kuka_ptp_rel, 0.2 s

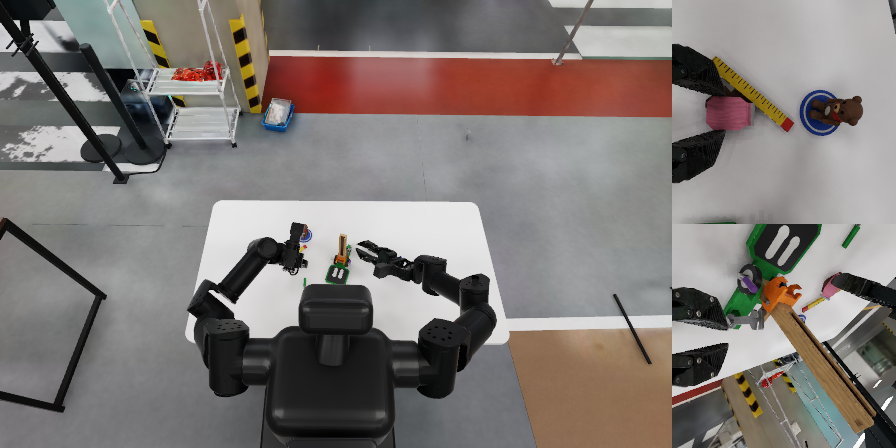R joints -55 -42 96 -64 -7 -27 -11, 557 -96 57, 60 72 -34, 63 -18 75, 17. L joints -38 30 -43 -86 96 63 62, 495 157 21, 35 1 -94, -16 -98 -7, 39. Camera -189 -4 1384, 54 0 -84, 1 -100 1

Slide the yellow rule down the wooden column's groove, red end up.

R: GRIP(16.1)
L: PTP_REL {A1 0.25, A2 1.10, A3 1.70, A4 -2.42, A5 4.42, A6 0.89, A7 3.98}
L: GRIP(0.0)
